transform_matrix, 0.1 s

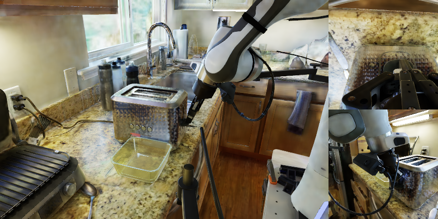R 432 -76 111, 34 4 -94, -12 99 0, 0. Camera 180 620 482, 42 -81 -41, -89 -46 0
matrix: -0.932 -0.116 0.342 0.432 -0.109 0.993 0.040 -0.076 -0.344 0.000 -0.939 0.111; gripper: 0.000

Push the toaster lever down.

matrix: -0.931 -0.127 0.344 0.438 -0.119 0.992 0.044 -0.080 -0.347 0.001 -0.938 0.106
